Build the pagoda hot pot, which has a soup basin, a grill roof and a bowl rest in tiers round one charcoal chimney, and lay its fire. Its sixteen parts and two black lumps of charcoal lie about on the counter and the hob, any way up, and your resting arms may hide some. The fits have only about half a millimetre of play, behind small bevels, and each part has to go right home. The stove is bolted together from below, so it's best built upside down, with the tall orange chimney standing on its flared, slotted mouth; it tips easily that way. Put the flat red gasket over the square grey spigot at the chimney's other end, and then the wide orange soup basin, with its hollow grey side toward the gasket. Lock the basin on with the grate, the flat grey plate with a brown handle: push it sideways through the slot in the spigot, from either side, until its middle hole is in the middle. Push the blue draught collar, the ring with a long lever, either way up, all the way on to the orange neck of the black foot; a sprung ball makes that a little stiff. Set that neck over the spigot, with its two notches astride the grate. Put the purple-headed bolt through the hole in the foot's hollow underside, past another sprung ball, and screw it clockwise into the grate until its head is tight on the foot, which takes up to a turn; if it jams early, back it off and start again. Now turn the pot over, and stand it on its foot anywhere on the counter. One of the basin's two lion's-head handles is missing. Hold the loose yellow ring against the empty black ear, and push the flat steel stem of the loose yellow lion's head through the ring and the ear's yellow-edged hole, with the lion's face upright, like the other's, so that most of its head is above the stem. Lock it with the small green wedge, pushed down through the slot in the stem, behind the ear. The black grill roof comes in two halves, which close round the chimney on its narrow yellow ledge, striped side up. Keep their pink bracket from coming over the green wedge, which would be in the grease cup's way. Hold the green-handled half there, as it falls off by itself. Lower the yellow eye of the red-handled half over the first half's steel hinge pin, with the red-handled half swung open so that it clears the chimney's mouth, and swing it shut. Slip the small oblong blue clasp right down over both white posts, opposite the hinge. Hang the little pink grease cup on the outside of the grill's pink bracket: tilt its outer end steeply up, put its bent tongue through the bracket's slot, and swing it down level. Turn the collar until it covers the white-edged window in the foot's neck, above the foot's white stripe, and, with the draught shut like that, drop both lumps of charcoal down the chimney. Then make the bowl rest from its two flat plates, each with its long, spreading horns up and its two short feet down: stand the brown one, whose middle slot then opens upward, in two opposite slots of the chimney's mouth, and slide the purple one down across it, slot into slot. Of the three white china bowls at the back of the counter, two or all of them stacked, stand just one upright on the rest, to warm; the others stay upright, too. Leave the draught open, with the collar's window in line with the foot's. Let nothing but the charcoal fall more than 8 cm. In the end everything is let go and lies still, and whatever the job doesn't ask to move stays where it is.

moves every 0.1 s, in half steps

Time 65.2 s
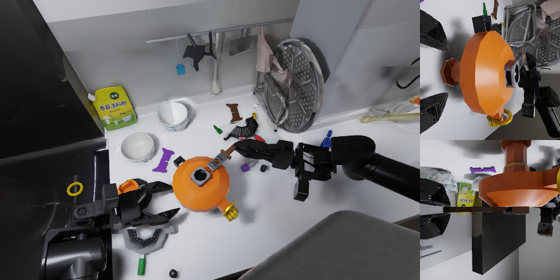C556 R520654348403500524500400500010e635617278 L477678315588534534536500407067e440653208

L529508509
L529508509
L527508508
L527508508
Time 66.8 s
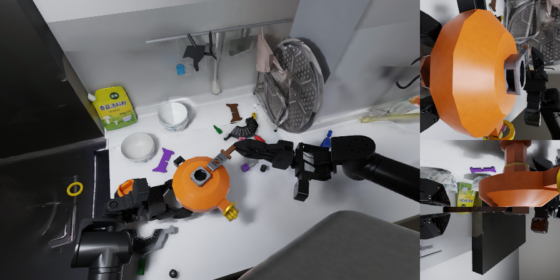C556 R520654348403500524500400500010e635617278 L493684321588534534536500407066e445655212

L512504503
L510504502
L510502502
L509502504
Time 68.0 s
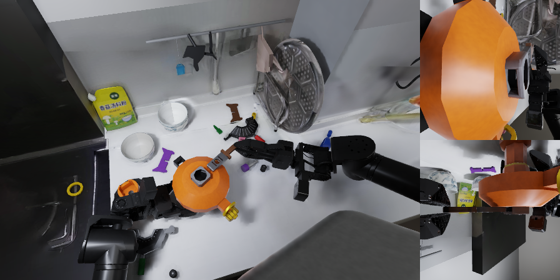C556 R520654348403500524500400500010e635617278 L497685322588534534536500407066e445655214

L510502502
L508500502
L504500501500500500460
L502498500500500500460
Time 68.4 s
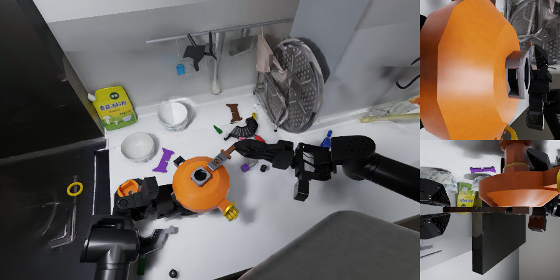C556 R520654348403500524500400500010e635617278 L498686322588534534536500407052e446655214

L502498500500500500460
L502498500500500500460
L502498500500500500460
L502498500500500498460
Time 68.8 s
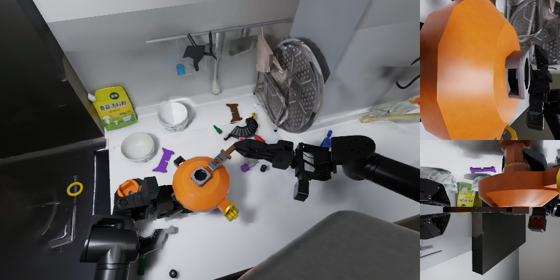C556 R520654348403500524500400500010e635617278 L498686322588534534536500407046e446656214

hold
hold
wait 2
R496500493
R491500488500502498492
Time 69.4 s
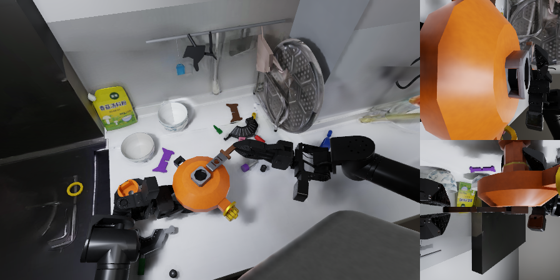C556 R519654347403500524500400500010e635617278 L498686322588534534536499407046e446656214

R494500490
R497500493
R497500497
R495500495
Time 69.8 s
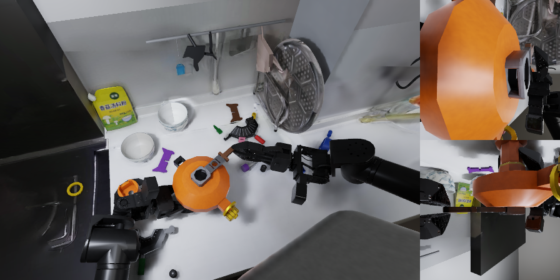C556 R518654345403500525500400500010e636617277 L498686322588534534536499407046e446656214

R495500495
R497502497
R495500495
R495500495
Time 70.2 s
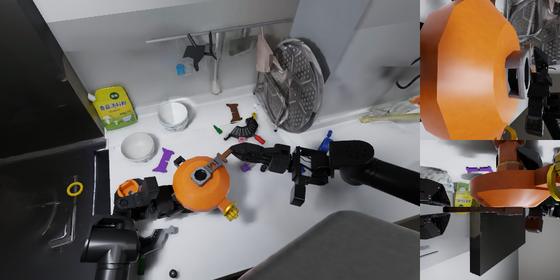C556 R517654344403500525499400500010e636618277 L498686322588534534536499407046e446656214

R495500495
R497500497
hold
hold
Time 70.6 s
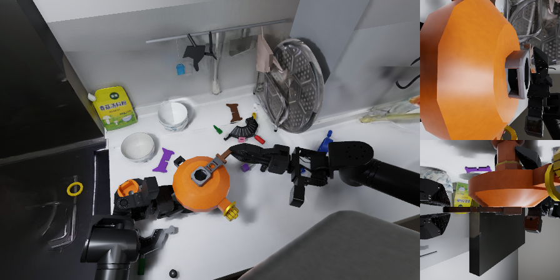C556 R516654344403500525499400500010e636618277 L498686322588534534536499407046e446656214

hold
R494500492
R489500487
R487500485
R487500487
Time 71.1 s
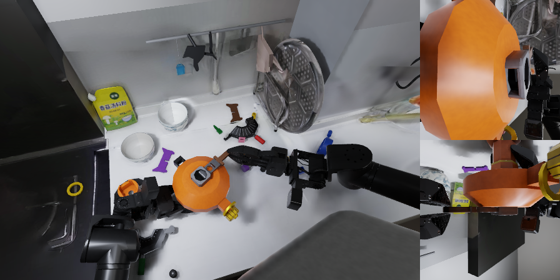C556 R514654342403501525499400500010e636618276 L498686322588533534536499407046e446656214

R485500484
R485500484
R483500484
R485500484
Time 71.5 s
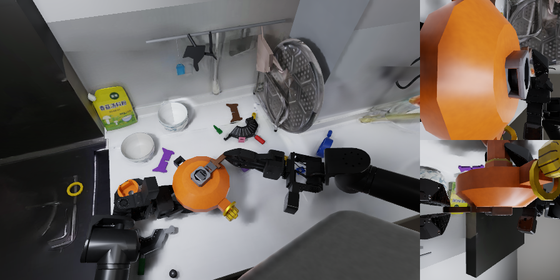C556 R511654339403501525499400500010e636619276 L498686322588533534536499407046e446656214

R489500487
R492500490
R490500489
R488500489
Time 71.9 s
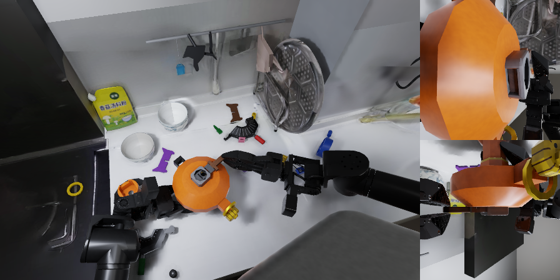C556 R510654337403501525499400500010e636619275 L498686322588533534536499407046e446656214

R490500491
R492500492
R492500492
R496500493
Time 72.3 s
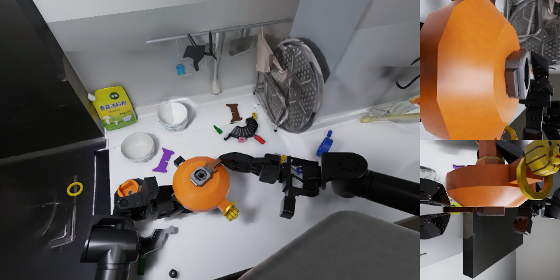C556 R508654336403501525499400500010e636620275 L498686322588533534536499407046e446656214

R497500495
hold
hold
R499500498500500500514
R499500498500500500512
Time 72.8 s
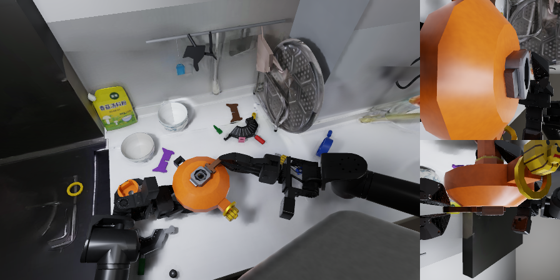C556 R508654336403500525500400500014e636620275 L498686322588533534536499407046e446656214

R500500500500500500509
hold
hold
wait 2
R519500496
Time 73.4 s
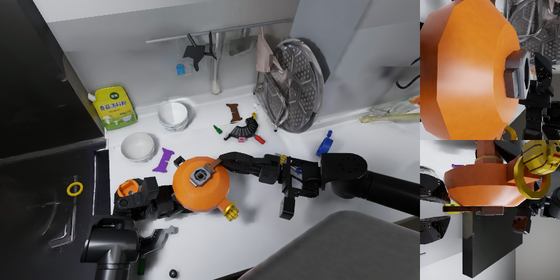C556 R509654336403500525500400500020e636620275 L498686322588533534536499407046e446656214

R537500492
R527502492
R522500493
R525496491
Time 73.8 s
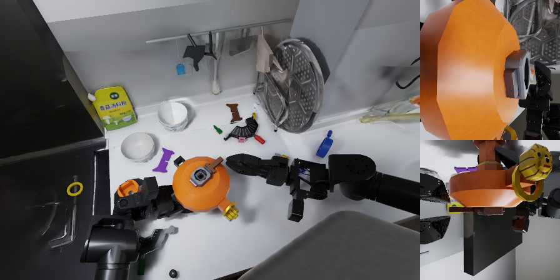C556 R514654334403500525500400500020e639617273 L498686322588533534536499407046e446656214

R526500494
R520498492
R516498493
R514498495
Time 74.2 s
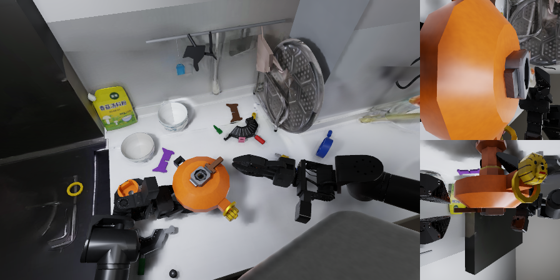C556 R518654333403501525499400500020e642614271 L498686322588533534536499407046e446656214

R512498495
R512498495
R512498495
R512498495
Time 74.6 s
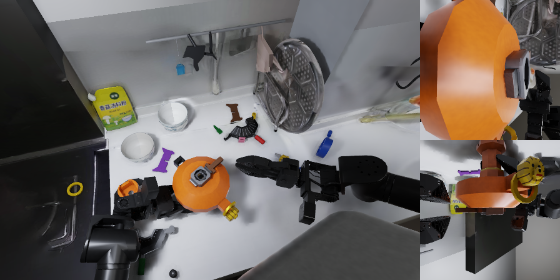C556 R521654333403501525499400500020e643613271 L498686322588533534536499407046e446656214

R507498497
hold
hold
hold
L500500500500500500522
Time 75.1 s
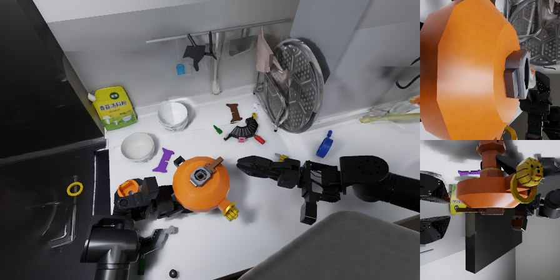C556 R521654332403501525499400500020e643613270 L498686322588533534536499407046e446656214

L500500500500500500522
L500502500500500502519
L498506500498500501509
L498504500
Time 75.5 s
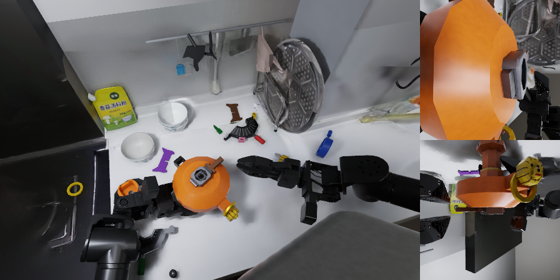C556 R521654332403500525499400500020e643613270 L498685323588533534536500407066e446656214

L498504500
L500504498
hold
L489498495
L478494491
L472490489
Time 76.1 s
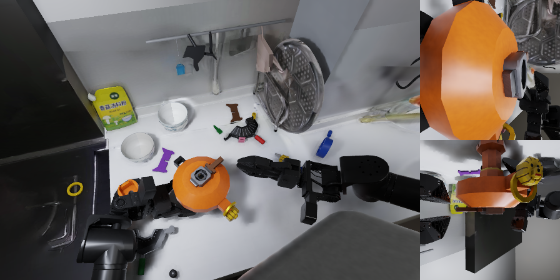C556 R521654332403500525499400500020e643613270 L496684322588534534536499407066e445655213

L472490489
L474490490
L472490489
L472492489
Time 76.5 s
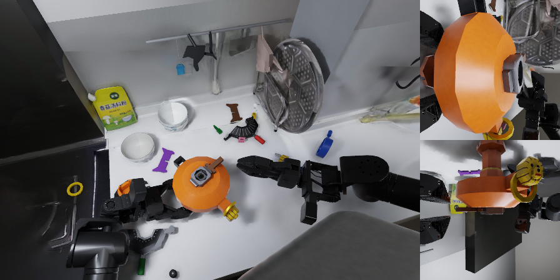C556 R521654332403500525499400500020e643613270 L491682319588534534536499407066e442654211

L471492491
L472490489
L472490489
L479492493
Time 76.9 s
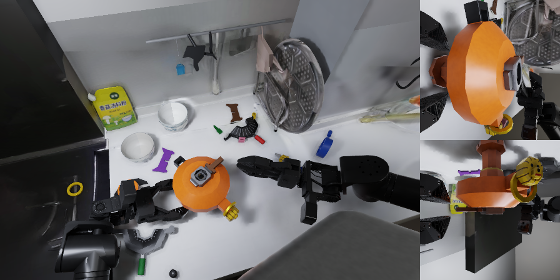C556 R521654332403500525499400500020e643613270 L485681318588534534536499407066e440653210

L481492493
L481492492
L480494491
L481494492
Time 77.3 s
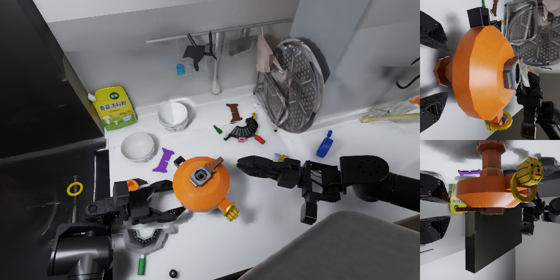C556 R521654332403500525499400500020e643613270 L482679316588534534536499407066e438653209

L483494494
L485494494
L487494495
L487496495
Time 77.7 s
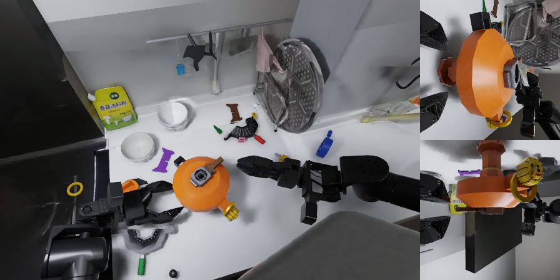C556 R521654332403500525499400500020e643613270 L479678315588534534536499407066e437652208

L489496495
L491496496
L491496496
L491496496
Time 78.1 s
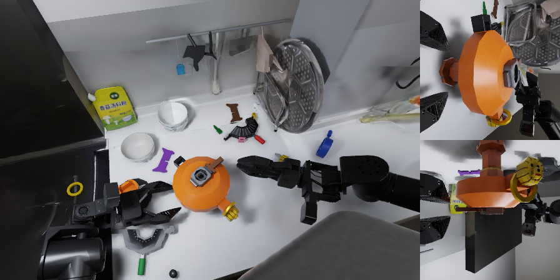C556 R521654332403500525499400500020e643613270 L477677315588534534536499407066e436652207

L491498496
L493498496
L493496496
L491496496
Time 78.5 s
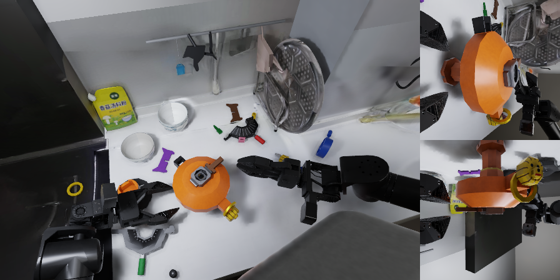C556 R521654332403500525499400500020e643613270 L476677314588534534536499407066e436651207

L491496496
L491498496
L493498496
L493496496
